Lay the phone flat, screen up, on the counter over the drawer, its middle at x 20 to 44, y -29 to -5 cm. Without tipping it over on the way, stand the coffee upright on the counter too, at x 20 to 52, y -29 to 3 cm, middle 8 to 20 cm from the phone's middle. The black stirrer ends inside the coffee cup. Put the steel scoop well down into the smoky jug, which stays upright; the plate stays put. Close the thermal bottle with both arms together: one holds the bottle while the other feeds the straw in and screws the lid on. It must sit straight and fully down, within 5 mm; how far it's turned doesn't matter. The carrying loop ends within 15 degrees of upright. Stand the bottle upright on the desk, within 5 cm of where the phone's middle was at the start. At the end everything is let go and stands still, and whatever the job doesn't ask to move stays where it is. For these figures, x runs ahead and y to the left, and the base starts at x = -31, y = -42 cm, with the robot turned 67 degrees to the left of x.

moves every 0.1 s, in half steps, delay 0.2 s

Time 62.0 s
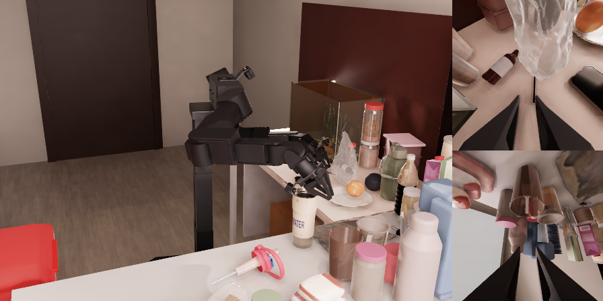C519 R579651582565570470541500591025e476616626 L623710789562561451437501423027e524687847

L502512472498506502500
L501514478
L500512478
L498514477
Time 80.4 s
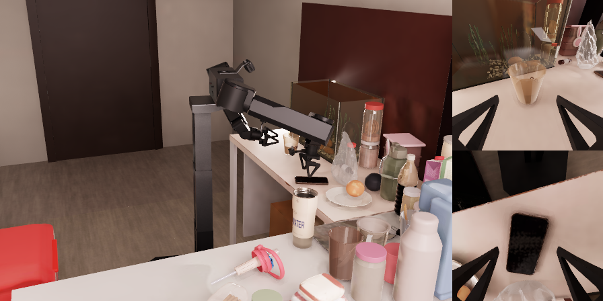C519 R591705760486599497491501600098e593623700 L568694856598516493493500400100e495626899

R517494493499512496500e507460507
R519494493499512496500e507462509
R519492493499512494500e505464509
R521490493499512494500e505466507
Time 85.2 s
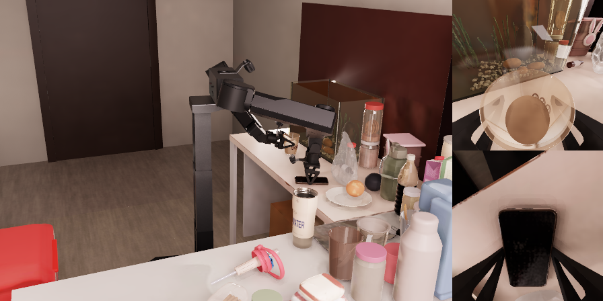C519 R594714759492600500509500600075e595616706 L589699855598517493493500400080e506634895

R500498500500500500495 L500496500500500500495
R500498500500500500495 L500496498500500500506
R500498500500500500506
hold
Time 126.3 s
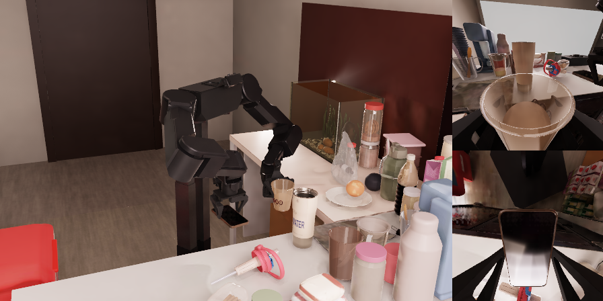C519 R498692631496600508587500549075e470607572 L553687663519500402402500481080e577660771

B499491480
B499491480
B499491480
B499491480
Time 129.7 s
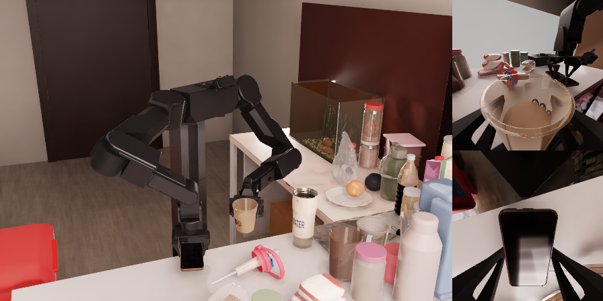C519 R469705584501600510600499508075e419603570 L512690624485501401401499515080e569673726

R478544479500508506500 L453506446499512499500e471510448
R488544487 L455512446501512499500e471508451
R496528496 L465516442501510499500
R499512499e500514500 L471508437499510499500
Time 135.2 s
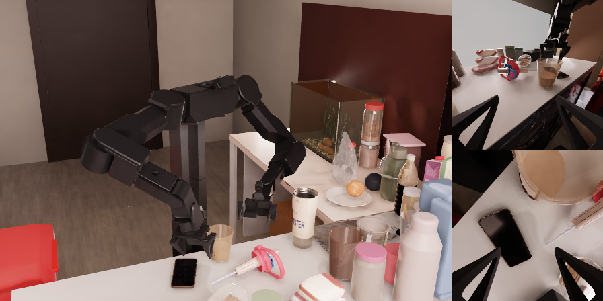C519 R475698574518598509591486462090e410601573 L523696630474504404404500526099e575667737

R524492491503524492494 L564490552504488499500
R516494494502514496500 L551498540504490499500
R517494492500514497494 L550496527500492500500
R526492493502520493500 L557492523499490501500
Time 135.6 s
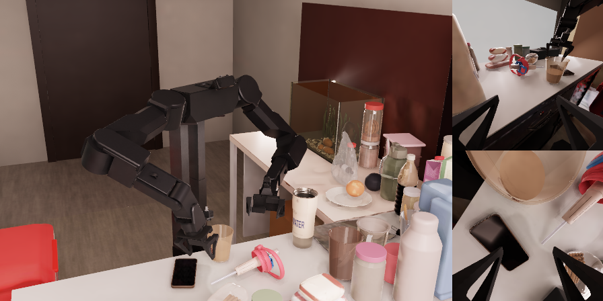C519 R478698573524597507585483449083e410602573 L532695637479507402402501521099e578663746

R527492491502520493500 L581498532503488497500
R519494496502512496500 L558500525503490497500
R524494497502512496496 L558498507499492496500e503486521
R530492497503520494495 L565496491494494500500
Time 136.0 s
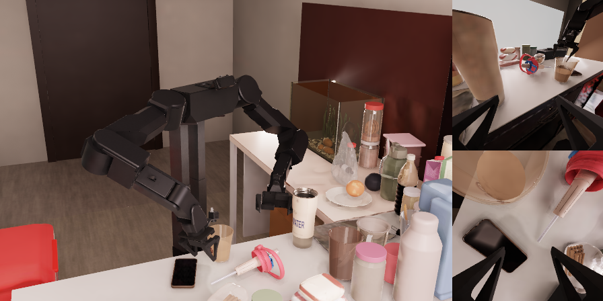C519 R481697571527596505576481437077e410602573 L542694641485506401401500515099e580659751

R534492496503520494500 L591506489497490500500
R524494500502512496500 L571516497502492496500
R526492498500512497500 L578504490499492493500
R530490497503518497500 L583500483496492496500
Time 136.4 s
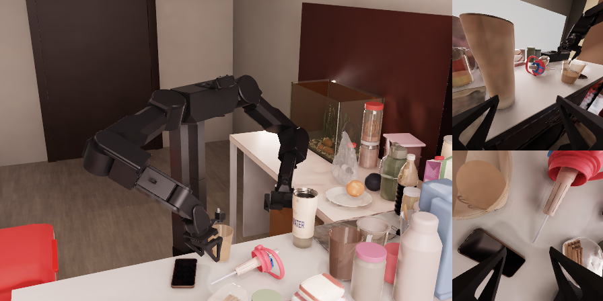C519 R485697569530595502566481427072e411603573 L551694640487503401401497513099e581657753

R537490499504520496500 L600502479496490493500
R528492501503512497500 L574502483497492494500
R531492498504516496495 L540502490500494497500e499500499
R541488495507530496495 L516498496e496504504
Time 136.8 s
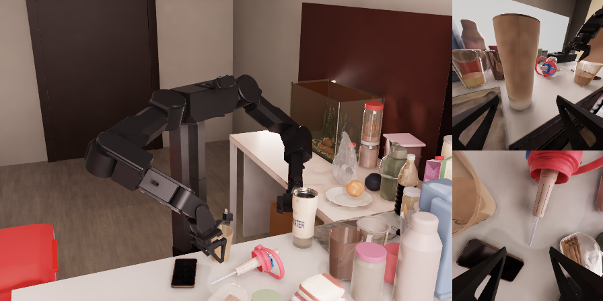C519 R489696568531595499555481418072e413604572 L564694638490501400400499510099e583655752

R550486495507532496492 L511496498
R552484498507532496493 L501506501
R550486498510532499492 L500508500
R550486501510532499495 L501508501
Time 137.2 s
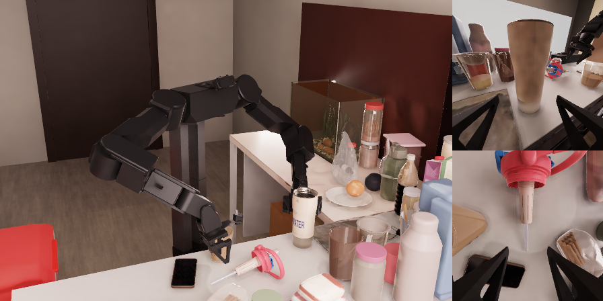C519 R496695565532595496533485407062e416606571 L568693637492500400400500508099e584654752

R550484498510532499493 L500504500
R547482503513530499500
R547482500511532500494
R548480502511532500500
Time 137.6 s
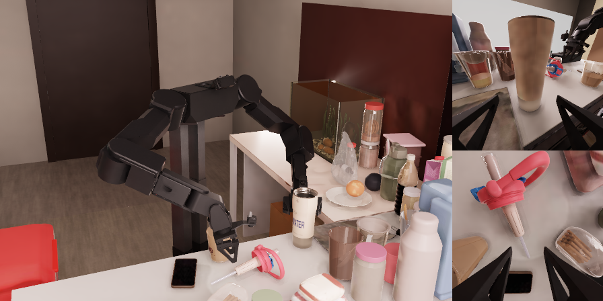C519 R504693564530595495507493400052e422608570 L568694637493500400400500507099e583655752

R551480505513530502494
R549478503513530502500
R548474502513530499500
R548470502513530499500
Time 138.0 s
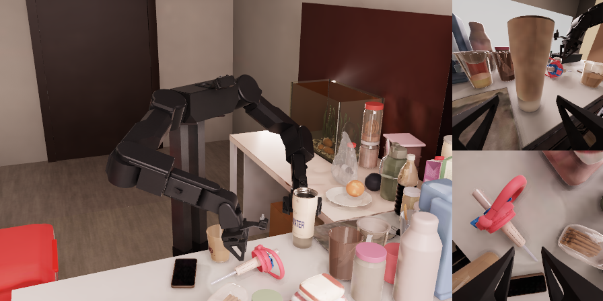C519 R511691563526597496480502402044e428610569 L568694637493500400400500507099e583655752

R547470500513530502500
R551466502514530501500
R551464502514530501500
R550460498511530500500
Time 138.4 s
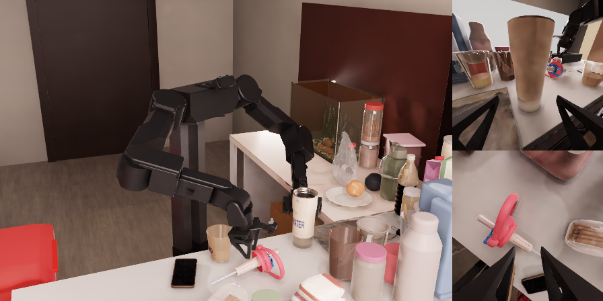C519 R517689563522598501455511411043e435612568 L568694637493500400400500507099e583655752

R540464496506516497500
R538464500504514496500
R531466498507520499500
R537464501509516498500
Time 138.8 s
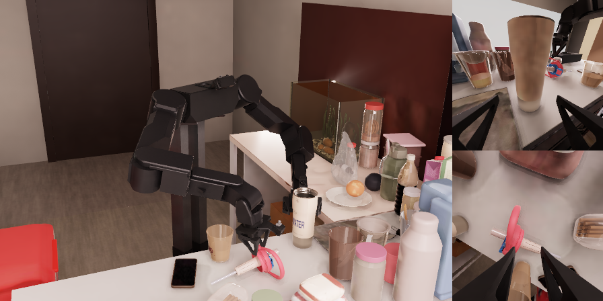C519 R522686564519598505438516423043e441613568 L568694637493500400400500507099e583655752

R534466501504508496500
R526468498502508496500
R523470498503510497500
R528466501504510499500
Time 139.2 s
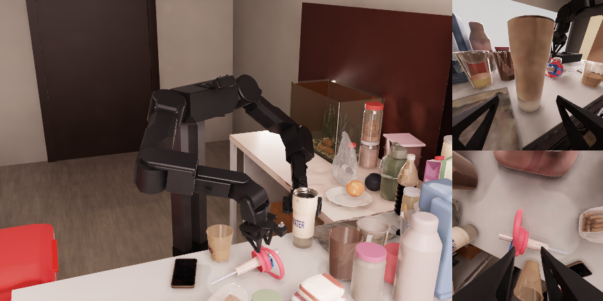C519 R525685564518598508429519432043e445614568 L568694637493500400400500507099e583655752

R531466501506510497500
R534464501504510496500
R523472498502506496500
R520474501
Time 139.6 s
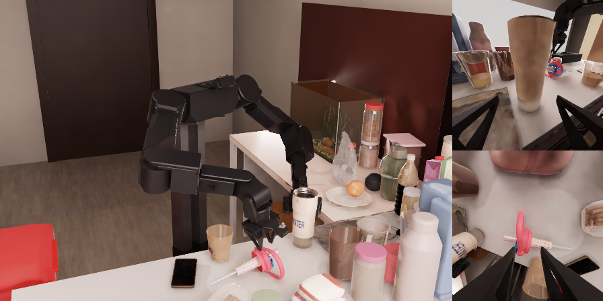C519 R527683564517598511423520440043e447614568 L568694637493500400400500507099e583655752

R516476499
R514478501
R514478501
R514478501
R513480502
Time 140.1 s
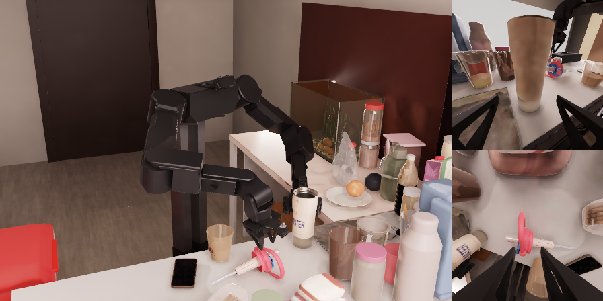C519 R528682564518598511422521442043e448614568 L568694637493500400400500507099e583655752

R508488503
R504496504
R503498503
hold
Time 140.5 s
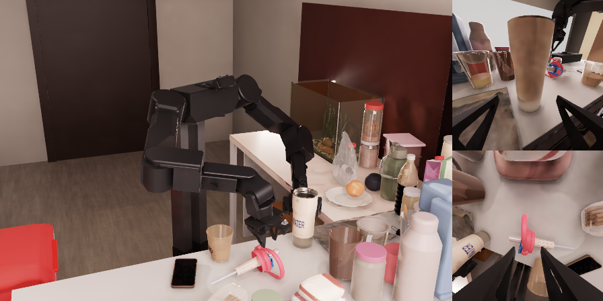C519 R529680563519598511422522441043e448613568 L568694637493500400400500507099e583655752

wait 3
R504506502 L500500494500508500500
R508516503500502500500 L502500487500514500500
R514534506501504501500 L514500474500522497500
R514548503501508501500 L523490463497530494500
R506560503501508504500 L522496450499526493500
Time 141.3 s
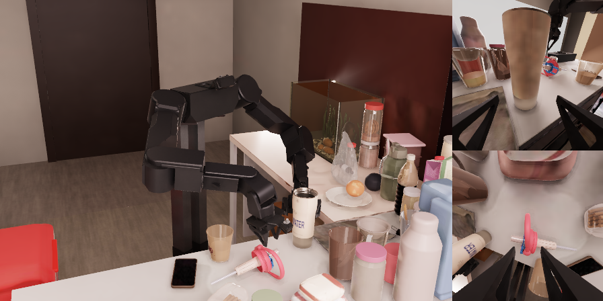C519 R532680564520597511423523440043e450613568 L566695637484501401401497516099e584655750

R497564506503506506500 L513504447503522494500
R496556501 L498504448502514496500
R494548500 L498500453500504494500
R494542500 L493500466
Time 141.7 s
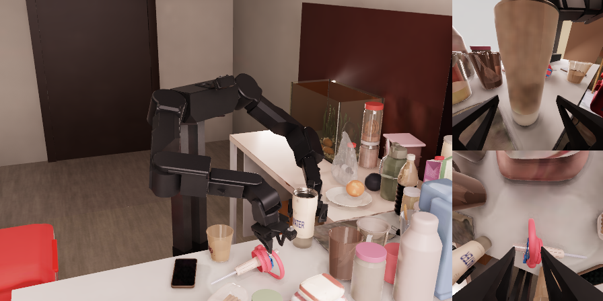C519 R535687565521597510421523442043e454618569 L567694627467500406406498533099e588652738

R493530498 L498500480
R493522498 L499496482
R492516497 L499496482
R492516497 L497494479
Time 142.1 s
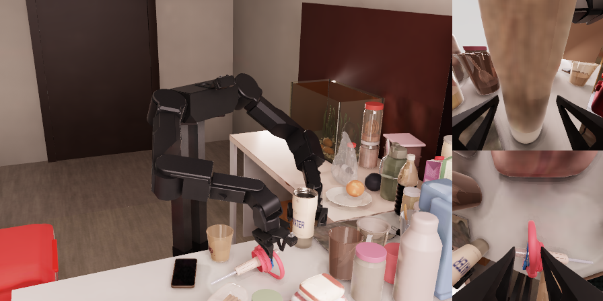C519 R536691566520597510421523443043e455620569 L565694622466499406406498534099e587653732

R490516498 L495492480
R490516498 L499494482e496504487
R492512500 L499496482e496504487
R494506497 L502492482
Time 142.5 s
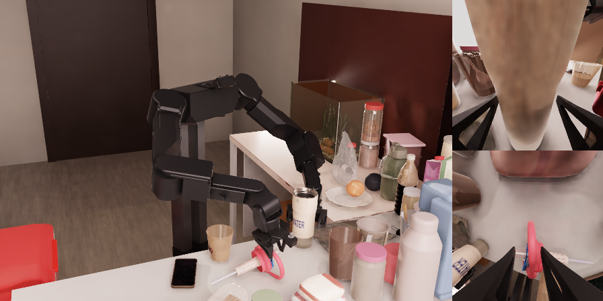C519 R535692566520597511421523443043e455620569 L564695619465500406406499535099e586654730

R497502497 L500494489
L506494495
L507494496
R499500499500500500495 L506494497500500500495
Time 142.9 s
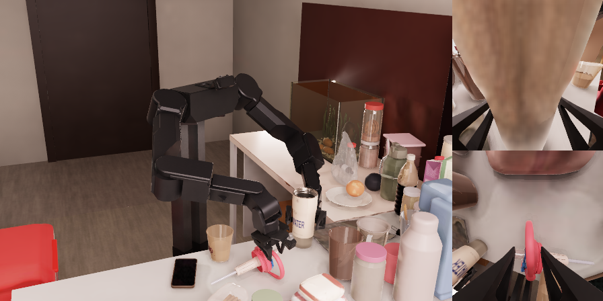C519 R535693566520597511420522444043e455621570 L563694616465500406406499535099e586655728

R499500499500500500495 L506494497500500500495
R499500499500500500495 L506494497499500499495
R499500499500500500495 L504496499499500499495
R499498499500500500495 L503496497500500500495
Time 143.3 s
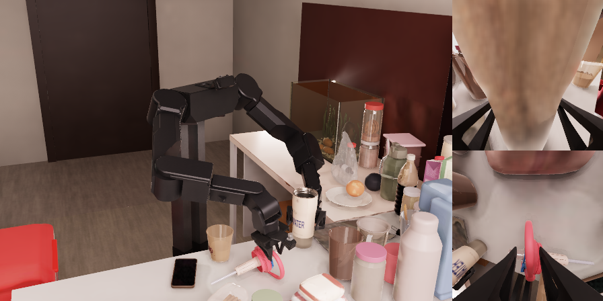C519 R535693566519597511420522444037e455621570 L563695616465501406406499535094e586655728

R500498500500500500495 L503494497500500500495
R499498499500500500495 L501494499499500499495
R500498500500500500495 L501494499499500499495
R500498500500500500495 L501496499500500500495
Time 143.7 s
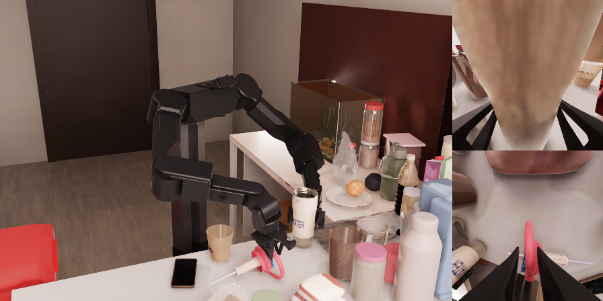C519 R535693566519597511420522444029e455621570 L563695616465501406406499535086e586655728

R500498500500500500495 L500496500500500500495
R500498500500500500495 L500498500500500500495
R500498500500500500495 L499498501500500500495
R500498500500500500495 L500500500500500500495
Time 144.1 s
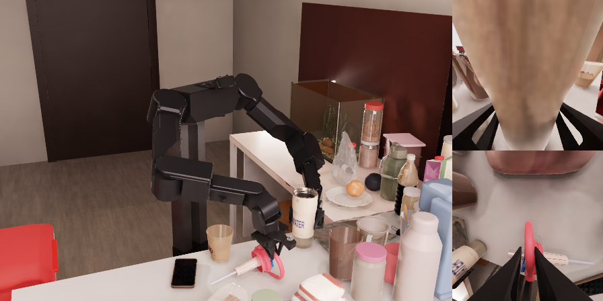C519 R535693566520597511420522444020e455621570 L564695616465501406406500535078e586655728

R500498500500500500495 L499500501500500500495
R501498501500500500495 L500500500500500500495
R500498500500500500495 L499498501500500500495
R501498499500500500495 L501500501500500500508
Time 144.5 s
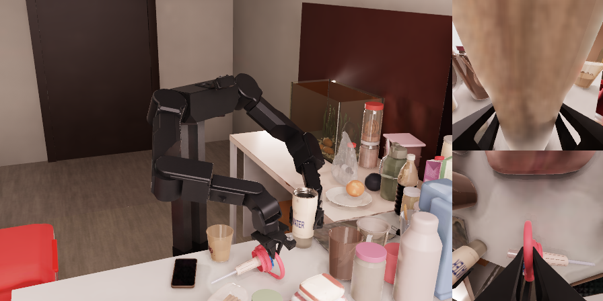C519 R535693566520597511420522444014e455621570 L564695616465501406406500535076e586655728

R501498499500500500495
R501498499500500500509
hold
hold
